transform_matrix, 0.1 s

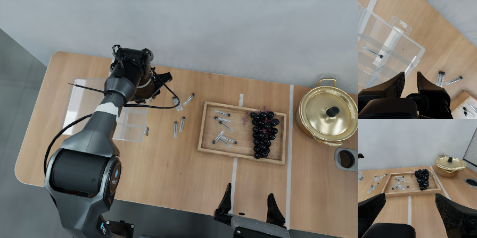R 180 -163 131, 92 -3 -39, -6 -100 -5, 99. L 406 150 64, 3 -1 -100, 61 -79 2, 25. Camera 165 8 750, 27 5 -96, 18 -98 0
right matrix: 0.389 -0.057 0.920 0.180 -0.071 -0.997 -0.031 -0.163 0.918 -0.054 -0.392 0.131; gripper: 0.099
left matrix: 0.795 0.606 0.030 0.406 0.607 -0.795 -0.008 0.150 0.019 0.024 -1.000 0.064; gripper: 0.025

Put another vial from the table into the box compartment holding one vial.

left matrix: 0.910 0.412 0.041 0.414 0.412 -0.911 0.006 0.127 0.040 0.011 -0.999 0.067; gripper: 0.026
